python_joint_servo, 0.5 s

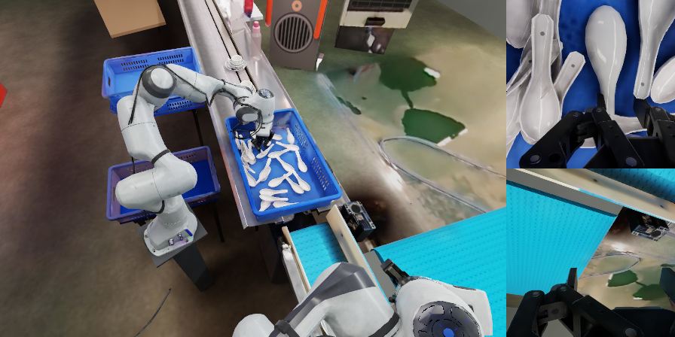R joints -3 -64 -8 -160 -4 127 -8, 354 -362 404, 52 0 -85, 0 100 0, 88. L joints -105 -55 115 -118 64 125 62, 545 435 19, -3 -1 -100, 100 2 -3, 37. Camera -19 -244 1051, 35 47 -81, 80 -59 0
right.servo_j([-0.044, -1.111, -0.145, -2.785, -0.063, 2.223, -0.141])
right.gripper.move(0.088)
left.servo_j([-1.826, -0.964, 2.015, -2.064, 1.121, 2.174, 1.080])
left.gripper.move(0.037)

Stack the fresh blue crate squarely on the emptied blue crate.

right.servo_j([-0.040, -1.113, -0.142, -2.788, -0.061, 2.222, -0.141])
left.servo_j([-1.818, -0.963, 2.005, -2.065, 1.119, 2.175, 1.078])
